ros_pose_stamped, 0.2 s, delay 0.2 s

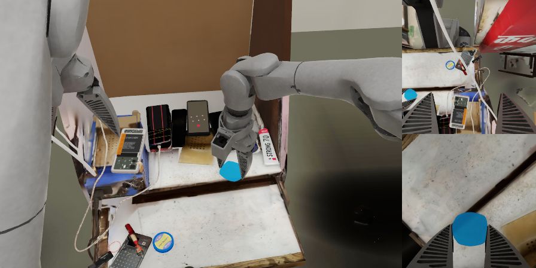R 570 -58 82, 2 1 -100, 59 81 2, 64. L 430 265 403, -2 -3 -100, -4 100 -3, 119. Camera -64 49 906, 69 -2 -73, -5 -100 -2
right_pose: {position: {x: 0.5697, y: -0.0576, z: 0.0823}, orientation: {x: 0.312, y: 0.950, z: 0.008, w: 0.010}}
right_gripper: {position: 0.0643}
left_pose: {position: {x: 0.4297, y: 0.2647, z: 0.4031}, orientation: {x: 0.022, y: -1.000, z: 0.014, w: 0.010}}
left_gripper: {position: 0.1190}

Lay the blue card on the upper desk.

right_pose: {position: {x: 0.5939, y: -0.0669, z: 0.0810}, orientation: {x: 0.386, y: 0.922, z: 0.010, w: 0.016}}
right_gripper: {position: 0.0612}
